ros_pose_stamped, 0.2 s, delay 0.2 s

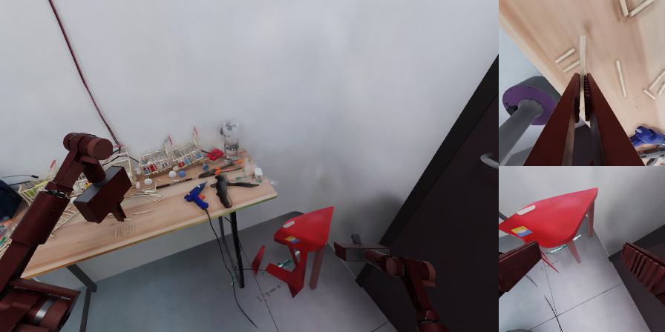R 644 -402 -164, 68 -1 -73, -1 -100 0, 92. L 607 440 65, 1 0 -100, 99 -15 1, 4. Base. Camera 138 -3 647, 79 1 -61, 1 -100 -1
right_pose: {position: {x: 0.6441, y: -0.4022, z: -0.1635}, orientation: {x: 0.931, y: -0.007, z: 0.366, w: 0.001}}
right_gripper: {position: 0.0920}
left_pose: {position: {x: 0.6072, y: 0.4395, z: 0.0651}, orientation: {x: 0.758, y: 0.652, z: 0.001, w: 0.004}}
left_gripper: {position: 0.0035}
base: {forward: 0.0000, left: 0.0000, turn_left: 0.000}

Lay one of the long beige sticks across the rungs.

right_pose: {position: {x: 0.6441, y: -0.4023, z: -0.1634}, orientation: {x: 0.930, y: -0.007, z: 0.367, w: 0.001}}
left_pose: {position: {x: 0.5988, y: 0.4331, z: 0.0522}, orientation: {x: 0.668, y: 0.744, z: 0.004, w: 0.005}}
left_gripper: {position: 0.0018}
